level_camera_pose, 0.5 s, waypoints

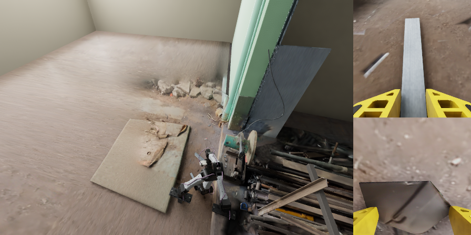R 361 1724 1015, 0 100 1, -12 -1 99, 70. L 207 1721 816, -29 56 78, 94 0 35, 24. Camera 1739, 0 68 73, 100 0 0
R590931504500600501488499599070 L552930454471556578594500535024

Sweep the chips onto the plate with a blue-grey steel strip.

R590929504500600502490498599070 L550908459483555582598501519005
